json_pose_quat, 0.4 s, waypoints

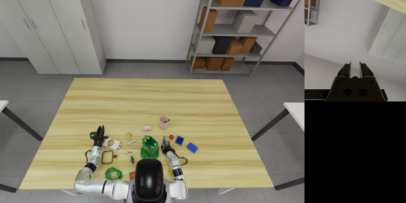R 350 -120 31, 79 16 -60, -19 98 1, 40. L 368 317 264, 100 1 10, 2 94 -33, 16. Camera -130 5 1116, 65 -2 -76, 0 -100 3
{"right": {"position": [0.350, -0.120, 0.031], "rotation": [0.446, -0.084, 0.890, 0.046], "gripper": 0.040}, "left": {"position": [0.368, 0.317, 0.264], "rotation": [0.731, -0.117, 0.661, -0.121], "gripper": 0.016}}

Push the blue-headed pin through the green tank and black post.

{"right": {"position": [0.372, -0.117, 0.015], "rotation": [0.447, -0.084, 0.890, 0.047]}, "left": {"position": [0.368, 0.318, 0.264], "rotation": [0.731, -0.116, 0.662, -0.121], "gripper": 0.015}}
